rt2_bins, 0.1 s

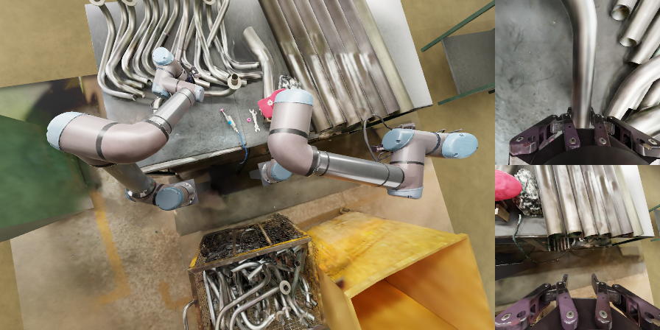R 8 -761 350, 13 -26 -96, -10 -96 25, 52. L 601 69 65, -3 -26 -96, 98 -21 2, 39. Camera 37 -23 992, 5 -12 -99, -24 -97 11

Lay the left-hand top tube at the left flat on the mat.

0 128 128 128 128 128 128 103 128 128 128 128 128 128 255
